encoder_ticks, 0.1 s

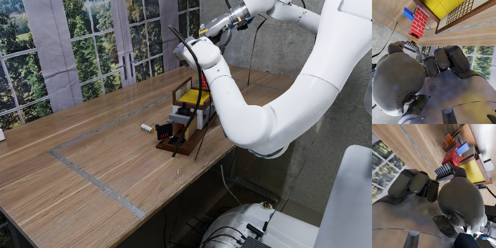R joints -35 -54 -18 -127 -33 -2 54, 532 -134 236, 9 0 -100, -98 -17 -9, 44, tips -73 -133 230, -72 -190 231, -38 -144 129, -10 -143 128, 2 -156 117. L joints 42 35 28 -123 17 17 -22, 515 -49 249, -4 -72 -70, 100 -6 0, 57, tips -71 130 225, -70 199 225, -30 148 125, -9 148 127, 6 160 114. Camera -58 863 550, 51 -71 -48, -81 -58 0
1649,1438,1840,601,1674,2020,2666,44,-73,-133,230,-72,-190,231,-38,-144,129,-10,-143,128,2,-156,117,2530,2444,2372,651,2242,2241,1793,57,-71,130,225,-70,199,225,-30,148,125,-9,148,127,6,160,114

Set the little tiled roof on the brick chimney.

1648,1443,1832,597,1666,2015,2663,29,-73,-133,230,-72,-190,231,-38,-144,129,-10,-143,128,2,-156,117,2540,2451,2365,646,2239,2237,1794,60,-71,130,224,-70,198,225,-30,148,125,-9,148,127,6,160,114
